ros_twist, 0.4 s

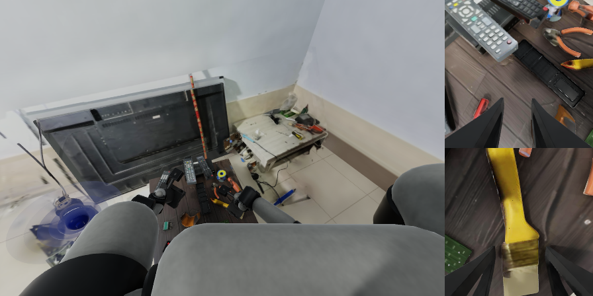R 380 -2 18, 15 21 -97, 82 -57 0, 53. L 409 240 118, 55 -32 -77, -50 -87 1, 30. Base. Camera 63 59 755, 70 0 -71, 0 -100 1

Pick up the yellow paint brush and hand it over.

right_twist: {linear: {x: 0.001, y: -0.002, z: -0.002}, angular: {x: -0.01, y: 0.00, z: -0.01}}
right_gripper: {position: 0.042}
left_twist: {linear: {x: 0.000, y: 0.000, z: 0.000}, angular: {x: 0.00, y: 0.00, z: 0.00}}
left_gripper: {position: 0.031}
cmd_vel: {linear: {x: 0.000, y: 0.000}, angular: {z: 0.000}}
